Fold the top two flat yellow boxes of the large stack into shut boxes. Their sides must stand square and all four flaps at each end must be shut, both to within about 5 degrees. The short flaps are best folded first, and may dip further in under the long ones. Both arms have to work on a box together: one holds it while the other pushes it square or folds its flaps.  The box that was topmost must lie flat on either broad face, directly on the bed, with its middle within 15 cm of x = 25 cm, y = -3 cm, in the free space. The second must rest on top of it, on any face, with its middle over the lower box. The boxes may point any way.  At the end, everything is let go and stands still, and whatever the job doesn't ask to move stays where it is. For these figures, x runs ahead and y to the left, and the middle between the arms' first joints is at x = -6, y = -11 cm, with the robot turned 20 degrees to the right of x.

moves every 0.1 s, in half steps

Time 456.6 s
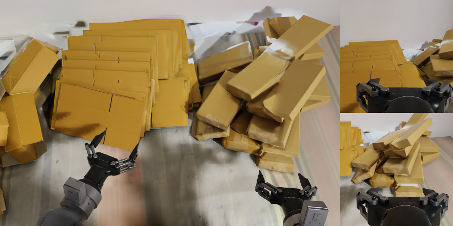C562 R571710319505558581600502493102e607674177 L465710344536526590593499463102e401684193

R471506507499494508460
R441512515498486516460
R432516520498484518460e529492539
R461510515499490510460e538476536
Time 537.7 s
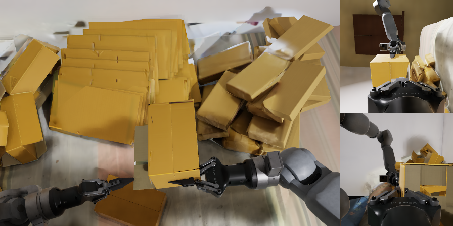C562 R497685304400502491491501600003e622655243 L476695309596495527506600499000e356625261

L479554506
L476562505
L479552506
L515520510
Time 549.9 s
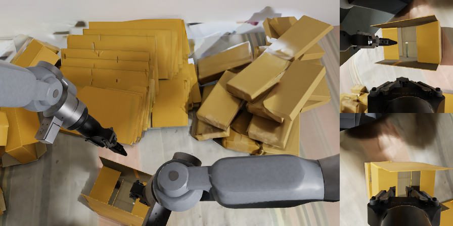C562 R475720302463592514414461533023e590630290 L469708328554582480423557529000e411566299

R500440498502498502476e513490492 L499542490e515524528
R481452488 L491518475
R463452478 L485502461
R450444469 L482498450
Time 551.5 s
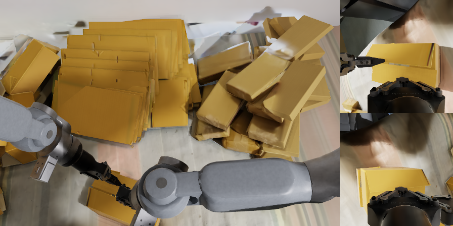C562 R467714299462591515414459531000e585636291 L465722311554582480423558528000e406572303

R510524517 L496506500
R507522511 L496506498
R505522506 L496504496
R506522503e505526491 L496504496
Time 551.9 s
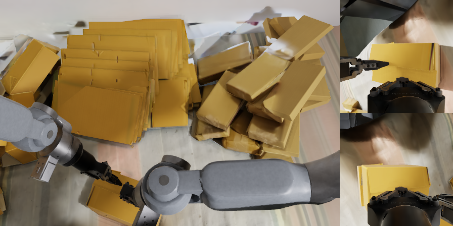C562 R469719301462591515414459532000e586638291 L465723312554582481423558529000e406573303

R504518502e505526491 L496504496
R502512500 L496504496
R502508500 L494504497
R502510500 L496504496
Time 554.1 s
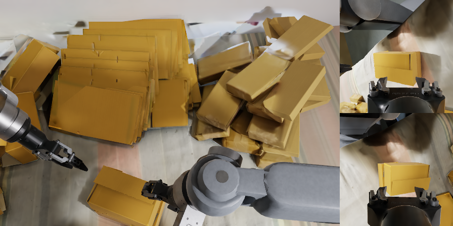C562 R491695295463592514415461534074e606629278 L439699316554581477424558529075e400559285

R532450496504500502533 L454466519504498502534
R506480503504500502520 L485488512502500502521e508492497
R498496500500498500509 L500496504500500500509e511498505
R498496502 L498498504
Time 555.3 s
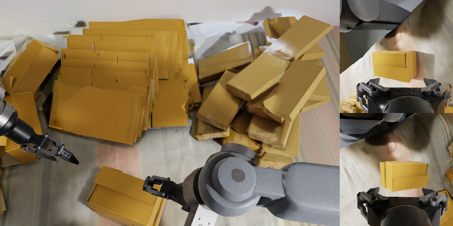C562 R493690295463592514415460533101e610625274 L435696318553582479423557529102e401557283

hold
hold
hold
hold
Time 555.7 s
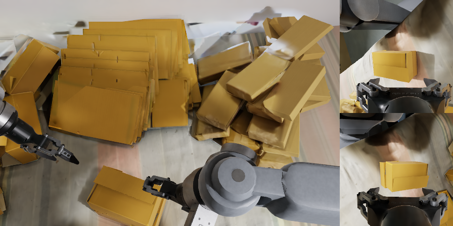C562 R493690295463592514415460533101e610625274 L435696318553582479423557529102e401557283

hold
hold
hold
hold
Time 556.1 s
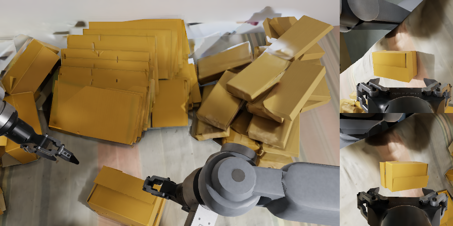C562 R493690295463592514415460533101e610625274 L435696318553582479423557529102e401557283

done
